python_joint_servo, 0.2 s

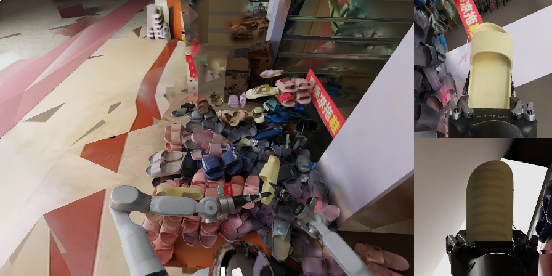R joints -70 13 14 108 133 -25 -46, 452 -205 431, 48 80 35, 44 12 -89, 83. L joints 154 52 -102 -119 -153 -16 7, 410 -207 411, 32 -95 -4, -38 -17 91, 76. Camera -59 70 1263, 69 2 -72, 5 -100 1
right.servo_j([-1.219, 0.227, 0.247, 1.884, 2.319, -0.439, -0.811])
right.gripper.move(0.083)
left.servo_j([2.690, 0.903, -1.772, -2.084, -2.673, -0.278, 0.127])
left.gripper.move(0.076)

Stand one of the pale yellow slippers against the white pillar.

right.gripper.move(0.102)
left.gripper.move(0.037)
